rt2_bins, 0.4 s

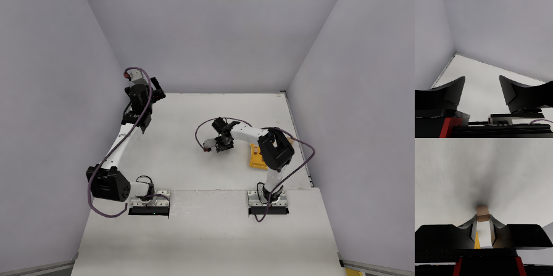R 301 -109 38, 11 12 -99, 93 34 15, 31. L 439 287 341, 96 19 -19, 23 -94 24, 92. Camera -170 12 967, 49 0 -87, 0 -100 0

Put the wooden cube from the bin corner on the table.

0 128 129 126 129 128 128 124 128 128 128 128 128 128 0
